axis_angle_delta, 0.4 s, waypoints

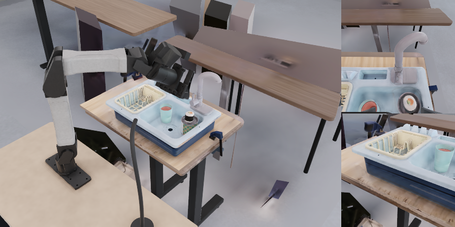R 387 -186 206, 81 1 -58, 1 -100 0, 74. Camera -373 -860 881, 58 55 -60, 69 -73 0

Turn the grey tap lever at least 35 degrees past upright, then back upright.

position: 0.1 -0.1 -0.3; rotation: 0.56 0.83 0.00 0.4; gripper: 7.3
